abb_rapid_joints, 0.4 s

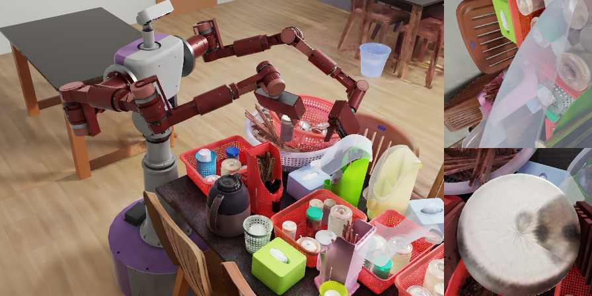R joints 12 87 12 -52 109 79 -33, 576 60 391, 6 53 -85, 99 -10 1, 47. L joints -20 71 74 -49 -41 -78 43, 713 176 260, 3 -89 -46, 32 45 -84, 91. Camera 1214 -1296 1281, -46 68 -56, 83 56 0
T_ROB_R: MoveAbsJ [11.6,86.9,11.7,-52.0,108.7,79.4,-32.9], vmax, fine, tool0;
T_ROB_R: g_MoveTo 47.4;
T_ROB_L: MoveAbsJ [-19.8,70.6,74.0,-48.9,-41.1,-77.8,43.2], vmax, fine, tool0;
T_ROB_L: g_MoveTo 91.1;

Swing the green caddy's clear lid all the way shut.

T_ROB_R: MoveAbsJ [6.5,83.7,7.7,-46.1,108.3,74.7,-38.8], vmax, fine, tool0;
T_ROB_R: g_MoveTo 41.2;
T_ROB_L: MoveAbsJ [-14.5,72.7,75.0,-37.8,-39.5,-84.7,50.5], vmax, fine, tool0;
T_ROB_L: g_MoveTo 91.6;
